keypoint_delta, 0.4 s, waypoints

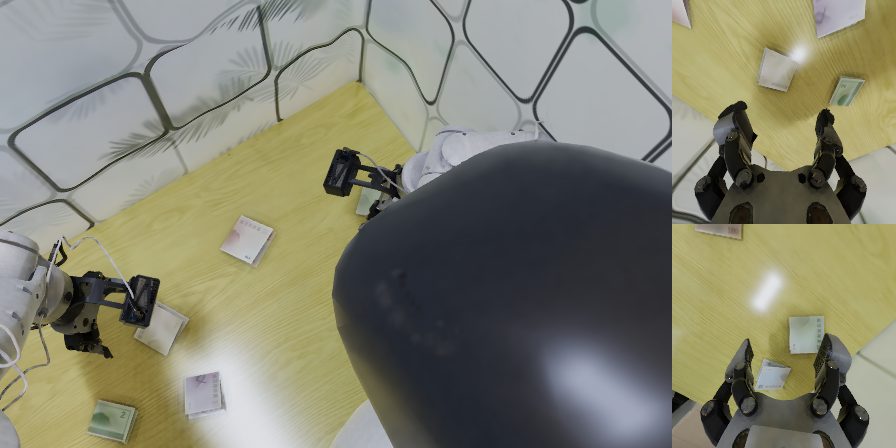R 61 971 391, -42 90 14, 31 0 95, 89. L -342 930 183, 24 97 -2, -11 0 -99, 86. Camera 1049, 0 94 35, 100 0 0

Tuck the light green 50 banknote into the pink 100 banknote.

R575522534503500487493500499 L500500500501500504500500496
